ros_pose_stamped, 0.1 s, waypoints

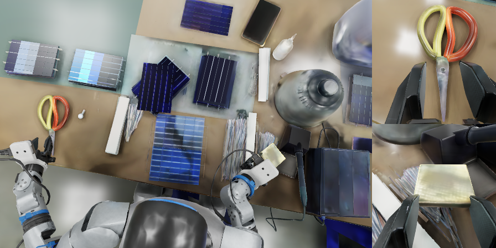R 193 -235 56, 63 -57 -52, -66 -75 2, 49. L 132 443 59, 79 28 -55, 34 -94 1, 34. Camera 141 1 864, 15 3 -99, 19 -98 0
right_pose: {position: {x: 0.1934, y: -0.2349, z: 0.0563}, orientation: {x: 0.816, y: -0.306, z: 0.455, w: 0.181}}
right_gripper: {position: 0.0485}
left_pose: {position: {x: 0.1321, y: 0.4430, z: 0.0590}, orientation: {x: -0.867, y: -0.153, z: -0.467, w: 0.079}}
left_gripper: {position: 0.0337}

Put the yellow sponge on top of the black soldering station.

right_pose: {position: {x: 0.2253, y: -0.2274, z: 0.0839}, orientation: {x: 0.818, y: -0.223, z: 0.496, w: 0.185}}
right_gripper: {position: 0.0459}
left_pose: {position: {x: 0.1317, y: 0.4432, z: 0.0592}, orientation: {x: -0.866, y: -0.155, z: -0.468, w: 0.081}}
left_gripper: {position: 0.0346}
